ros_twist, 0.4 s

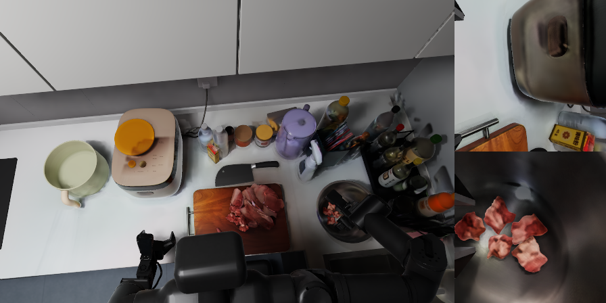R 217 -532 39, 0 0 -100, 59 -81 0, 46. L 256 229 110, 81 -12 -57, -15 -99 -1, 107. Camera 65 -45 1342, 38 -3 -93, -10 -99 -1

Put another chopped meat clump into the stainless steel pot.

right_twist: {linear: {x: -0.039, y: 0.045, z: 0.215}, angular: {x: -0.01, y: 0.01, z: 0.00}}
right_gripper: {position: 0.046}
left_twist: {linear: {x: 0.000, y: 0.000, z: 0.000}, angular: {x: 0.00, y: 0.00, z: 0.00}}
left_gripper: {position: 0.107}
